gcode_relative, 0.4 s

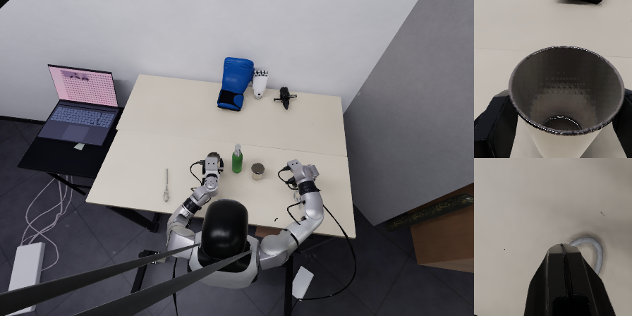R 322 -255 72, 10 13 -99, 49 -87 -7, 0. L 399 114 86, 94 9 -32, 10 -100 1, 58. Camera -96 -24 1053, 47 3 -88, 11 -99 2

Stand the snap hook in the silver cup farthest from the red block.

T1 G91 G1 X-7.4 Y-14.6 Z-4.9 A-3.3 B3.6 C-1.9 S0.0
T2 G91 G1 X2.4 Y2.0 Z-9.3 A0.1 B0.1 C0.5 S17.2
